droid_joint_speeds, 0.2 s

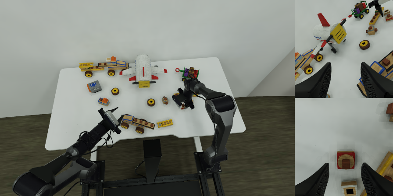R joints 10 113 -68 0 50 -102, 344 -238 42, 0 0 -100, 92 39 0, 49. L joints -29 57 -12 18 -23 20, 245 144 192, 75 -57 -35, -66 -56 -50, 45. Camera -145 19 1007, 50 -3 -87, -7 -100 -1

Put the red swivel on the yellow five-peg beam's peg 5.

[0.00, 0.06, 0.03, 0.00, -0.11, 0.00, 0.50, 0.00, 0.00, 0.00, 0.00, 0.00, 0.00, 0.54]
